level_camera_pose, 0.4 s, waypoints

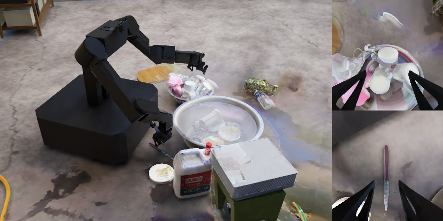R -38 1271 1504, -21 96 19, 70 1 72, 54. L 243 1124 2165, 15 92 35, 87 4 -49, 98. Camera 1331, 0 56 83, 100 0 0
R491818626479596519570501572054 L561781791515592535587504451098

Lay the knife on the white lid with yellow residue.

R486829629478596518567502574054 L561781791516593535587504451099
